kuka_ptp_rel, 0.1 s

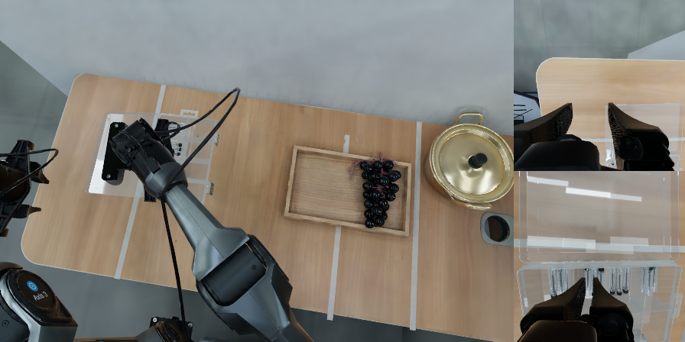R joints 50 141 -122 -1 67 -43, 338 249 31, 10 12 -99, 99 6 11, 12. L joints 50 105 -81 1 68 -42, 224 446 107, 3 3 -100, 100 6 3, 49. Camera 165 8 750, 27 5 -96, 18 -98 0

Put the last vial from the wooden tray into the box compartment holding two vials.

R: PTP_REL {A1 0.01, A2 -0.80, A3 0.33, A4 -0.07, A5 -0.07, A6 0.10}
R: GRIP(12.7)
L: GRIP(50.2)
